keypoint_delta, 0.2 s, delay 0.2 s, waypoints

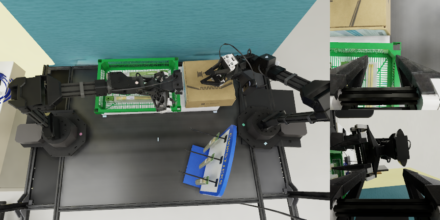R 151 731 376, -89 -13 -45, 12 -99 6, 56. L 34 836 346, 56 82 11, 7 9 -99, 42. Camera 1032, 0 95 33, 100 0 0

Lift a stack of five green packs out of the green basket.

R501500500500499499500499499 L513497562454526491454526501
